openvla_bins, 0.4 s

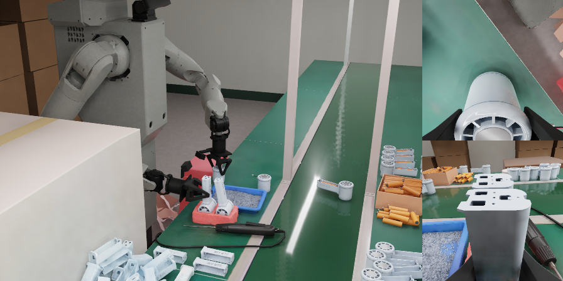R -12 191 1752, 95 18 -27, -32 36 -88, 30. L 33 129 2069, -1 94 34, -50 -30 81, 55. Camera 883, 0 -94 -34

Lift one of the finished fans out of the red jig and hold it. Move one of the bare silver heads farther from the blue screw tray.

122 90 116 128 128 128 52 133 85 127 127 122 126 113
